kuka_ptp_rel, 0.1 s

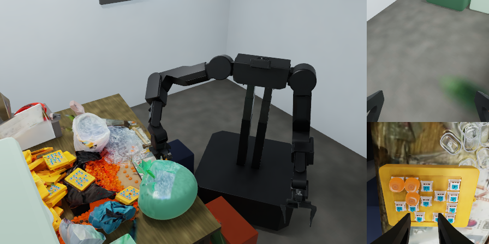R joints -18 67 47 -85 -48 35 56, 402 -438 62, -2 2 -100, 80 -60 -3, 30. L joints 6 -10 0 85 1 -1 -35, 609 279 78, 83 9 -55, 1 -99 -15, 99. Torso joints 200. Base. Camera 1624 100 1222, -78 -26 -56, -32 95 0

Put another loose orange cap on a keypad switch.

R: PTP_REL {A1 -1.55, A2 -0.23, A3 0.00, A4 3.49, A5 0.83, A6 3.01, A7 -1.03}
R: GRIP(29.9)
